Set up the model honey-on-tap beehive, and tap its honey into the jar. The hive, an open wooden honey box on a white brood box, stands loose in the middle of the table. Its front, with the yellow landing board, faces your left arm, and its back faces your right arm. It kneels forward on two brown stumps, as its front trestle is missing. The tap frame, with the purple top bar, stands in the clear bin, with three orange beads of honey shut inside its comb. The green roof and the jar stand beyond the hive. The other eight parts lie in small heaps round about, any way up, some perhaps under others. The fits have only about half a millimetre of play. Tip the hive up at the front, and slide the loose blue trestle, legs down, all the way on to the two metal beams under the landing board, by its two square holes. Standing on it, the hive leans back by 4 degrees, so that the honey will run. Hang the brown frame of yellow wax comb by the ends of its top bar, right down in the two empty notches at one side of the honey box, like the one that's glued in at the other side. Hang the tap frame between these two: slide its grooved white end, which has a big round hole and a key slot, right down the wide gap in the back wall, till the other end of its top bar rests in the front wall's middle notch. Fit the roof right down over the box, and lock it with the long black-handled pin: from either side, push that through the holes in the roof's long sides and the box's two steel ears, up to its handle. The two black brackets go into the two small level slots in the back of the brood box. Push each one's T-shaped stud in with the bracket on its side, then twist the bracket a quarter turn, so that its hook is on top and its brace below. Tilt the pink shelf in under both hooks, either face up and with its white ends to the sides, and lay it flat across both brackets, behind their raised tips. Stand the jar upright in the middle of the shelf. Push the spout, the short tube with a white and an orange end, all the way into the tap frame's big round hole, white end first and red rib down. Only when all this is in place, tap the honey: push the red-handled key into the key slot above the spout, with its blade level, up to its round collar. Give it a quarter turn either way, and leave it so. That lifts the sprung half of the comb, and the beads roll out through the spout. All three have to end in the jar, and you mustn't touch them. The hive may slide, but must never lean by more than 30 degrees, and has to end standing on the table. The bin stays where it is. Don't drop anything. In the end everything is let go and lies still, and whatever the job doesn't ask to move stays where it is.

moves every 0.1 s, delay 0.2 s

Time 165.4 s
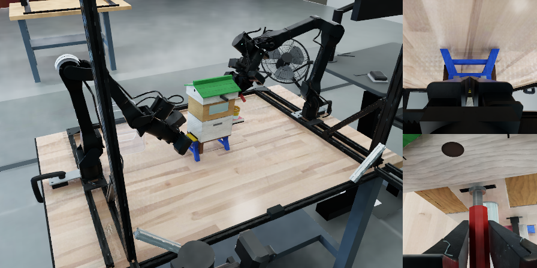C531 R529631534449567447447524581012 L487666510565564541447500585000

R499500501517502511490
R499500500517502511490
R499500500517502511490
R500500501517502510490
R500500501517502510490
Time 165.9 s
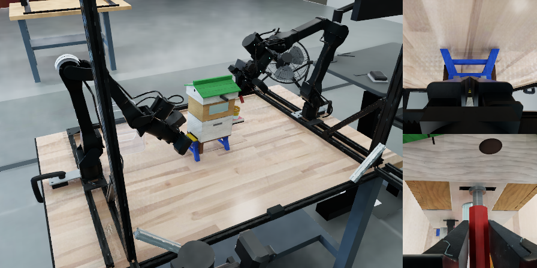C531 R528632535434569469448488585012 L487666510565564541447500585000

R499499500517502511490
R500500500517502511490
R500500500517502510490
R500500500517502510490
R500499500517502511490
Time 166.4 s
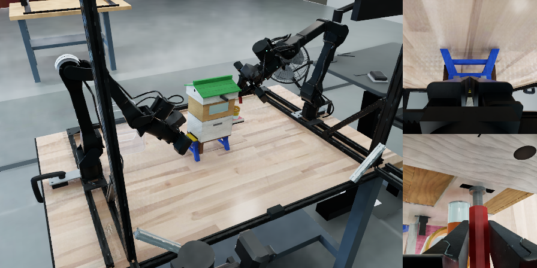C531 R528631535421561492456454577012 L487666510565564541447500585000

R500500500517502511490
R500499500517501511490
R500499500510501506490
R500500499504500501490
hold
